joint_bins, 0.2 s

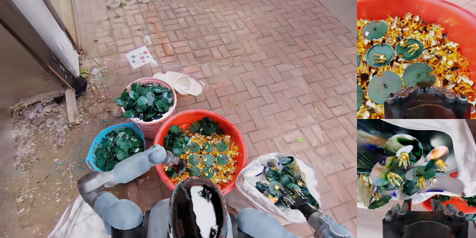R joints -20 -42 -77 112 -105 -35 31, 196 -508 609, 74 26 -62, -34 94 -1, 40. L joints 23 -49 38 -100 -5 15 51, 314 -38 411, -11 -66 -74, -95 30 -12, 0. Camera 1 50 1694, 47 0 -88, 3 -100 2

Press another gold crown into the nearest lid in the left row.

146 121 127 133 122 145 131 98 128 128 128 128 128 128 128 0
